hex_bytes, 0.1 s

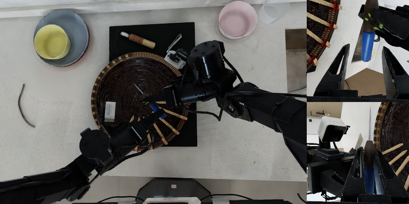R -61 531 37, -93 33 -15, 29 92 25, 13. L -42 534 -6, 71 40 58, 31 -92 25, 42. Camera 706, -10 99 5, 100 10 0

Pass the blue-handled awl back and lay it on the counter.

800800800800800800FFF7FE7FF8058008008009FD
